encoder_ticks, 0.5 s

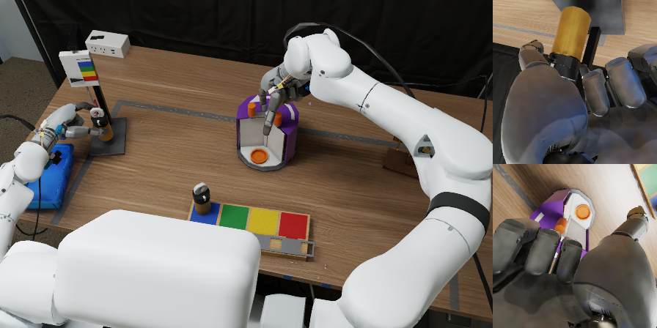R joints 31 -38 -87 -97 -2 -26 57, 577 -36 240, -32 1 -95, -94 -16 31, 94, tips -35 -103 244, -33 -217 244, -3 -139 141, 17 -141 135, 35 -148 125. L joints 58 42 -7 -73 14 -12 -9, 604 455 95, 42 -52 -75, 79 61 2, 65, tips -68 128 225, -67 206 226, -30 149 127, -9 151 124, 10 157 116. Camera -168 -104 1093, 58 10 -81, 17 -98 0
2396,1613,1062,944,2023,1748,2694,94,-35,-103,244,-33,-217,244,-3,-139,141,17,-141,135,35,-148,125,2707,2520,1974,1220,2208,1908,1944,65,-68,128,225,-67,206,226,-30,149,127,-9,151,124,10,157,116

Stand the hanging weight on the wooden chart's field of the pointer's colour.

2396,1613,1062,944,2023,1748,2694,95,-35,-103,244,-33,-217,244,-3,-139,141,17,-141,135,35,-148,125,2641,2508,2005,1376,2197,1769,1953,68,-68,128,225,-67,205,226,-30,149,127,-9,151,124,10,157,116
